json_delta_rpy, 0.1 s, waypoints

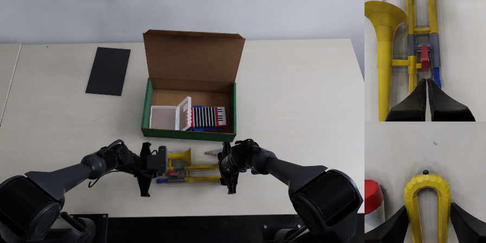R 208 -120 15, -2 15 -99, -100 -9 1, 55. L 186 93 50, 2 -43 -90, -100 -7 2, 2. Camera 9 -2 911, 39 3 -92, 5 -100 -1

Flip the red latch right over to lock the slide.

{"right": {"position": {"x": -0.3, "y": 0.1, "z": -0.2}, "rotation": {"roll": 0.3, "pitch": 0.2, "yaw": 0.3}, "grip": 0.14}, "left": {"position": {"x": 2.2, "y": -3.9, "z": -28.0}, "rotation": {"roll": 0.8, "pitch": -0.5, "yaw": 0.7}}}
